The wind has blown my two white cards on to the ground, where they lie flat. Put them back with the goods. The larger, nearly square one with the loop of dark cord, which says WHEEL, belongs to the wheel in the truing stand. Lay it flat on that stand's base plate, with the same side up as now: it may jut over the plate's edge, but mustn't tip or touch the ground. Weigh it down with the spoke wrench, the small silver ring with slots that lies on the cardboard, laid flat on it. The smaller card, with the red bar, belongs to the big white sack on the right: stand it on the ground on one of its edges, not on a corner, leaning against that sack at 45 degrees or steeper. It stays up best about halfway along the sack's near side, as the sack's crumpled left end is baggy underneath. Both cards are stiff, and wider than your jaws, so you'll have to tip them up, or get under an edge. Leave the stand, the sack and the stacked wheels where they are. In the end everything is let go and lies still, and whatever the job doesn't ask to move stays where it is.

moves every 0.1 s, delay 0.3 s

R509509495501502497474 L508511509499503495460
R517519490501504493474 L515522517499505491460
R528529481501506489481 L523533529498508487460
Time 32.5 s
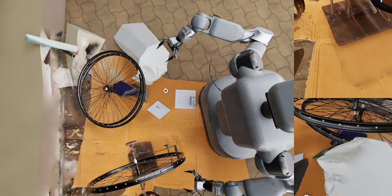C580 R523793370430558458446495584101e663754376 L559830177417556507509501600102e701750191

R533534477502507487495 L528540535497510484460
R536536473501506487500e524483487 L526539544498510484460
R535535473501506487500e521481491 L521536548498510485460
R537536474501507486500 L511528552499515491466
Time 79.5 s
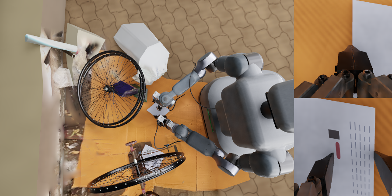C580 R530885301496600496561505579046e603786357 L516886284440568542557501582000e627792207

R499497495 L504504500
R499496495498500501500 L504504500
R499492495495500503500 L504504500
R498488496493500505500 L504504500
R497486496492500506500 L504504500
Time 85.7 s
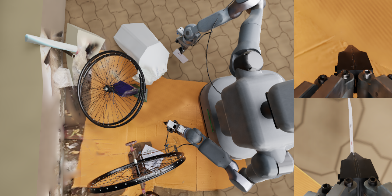C580 R568856403498600494575505565001e630713409 L534867270444576532549500587000e641786188

R464504549505501496499
R472501550506500496499e388476471 Le489497492
R485505539506498495499e444504480 Le487497491
R493504529504500496499
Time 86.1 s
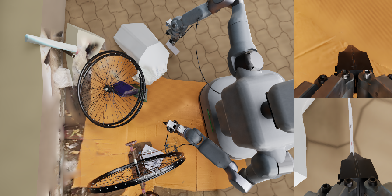C580 R552858422502600498578500563001e601708410 L534867271444576532549500587000e640785186

R489502516
R489501509
R497501504e506505503 Le491498495
Re509503504 Le491498495
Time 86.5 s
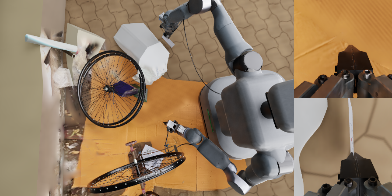C580 R544859435507600505577492564001e574704403 L533867270444576532549500587000e637785184

R498500498
R499500498
hold
hold
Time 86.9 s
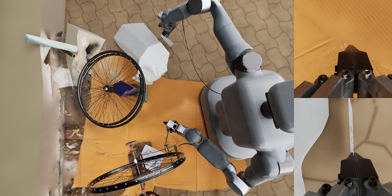C580 R543859437507600505577492564001e574706403 L533867271444576532549500587000e636784183

hold
hold
hold
hold
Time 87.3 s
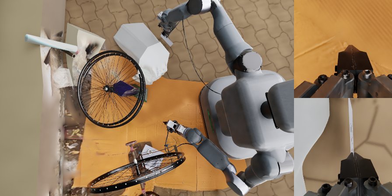C580 R543859437507600505577492564001e574706403 L534867271444576532549500587000e636784183

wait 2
R498501499
R496502498501501499499
R494503498
R495502500e503504501
R497502501e505504502
R496503500
R494503498
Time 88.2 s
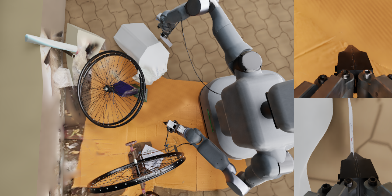C580 R541860436508600505577491563001e572707402 L533867270444576532549500587000e636784183

R496502499
R497502500
R496502500
R494503499
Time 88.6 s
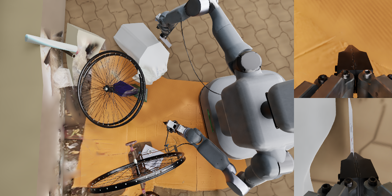C580 R540861435508600505577491563001e572708402 L533867270444576532549500587000e636784183

R496502499
R498503500
R499504501
R499505502
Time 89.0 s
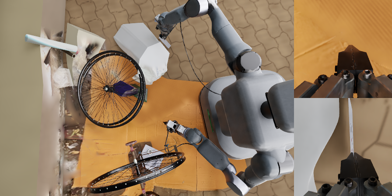C580 R539862434508600506577491563001e571709402 L533867270444576532549500587000e636784183

R499504501
R499504501
R499504501
R500500500
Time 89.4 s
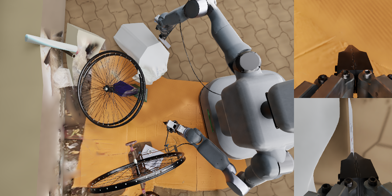C580 R538863434508600506577490563001e571711402 L533867270444576532549500587000e636784183

hold
R500499499
hold
hold
